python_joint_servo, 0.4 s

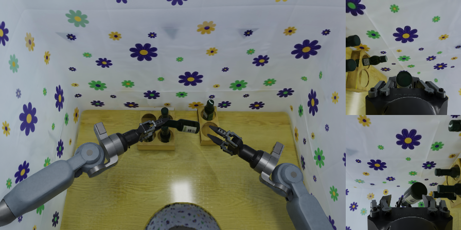R joints -72 42 30 116 140 -35 5, 456 -116 279, 57 82 1, 1 0 -100, 66. L joints -7 -18 55 -119 -152 7 1, 498 44 280, 55 -80 -22, -3 -29 96, 31. Camera 9 7 1182, 50 1 -87, 0 -100 -1
right.servo_j([-1.251, 0.730, 0.529, 2.028, 2.439, -0.612, 0.095])
right.gripper.move(0.066)
left.servo_j([-0.125, -0.313, 0.963, -2.068, -2.660, 0.129, 0.014])
left.gripper.move(0.031)

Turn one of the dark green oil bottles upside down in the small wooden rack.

right.servo_j([-1.230, 0.630, 0.460, 2.031, 2.471, -0.552, 0.035])
left.servo_j([0.097, -0.348, 0.903, -2.008, -2.702, 0.118, 0.316])
left.gripper.move(0.000)
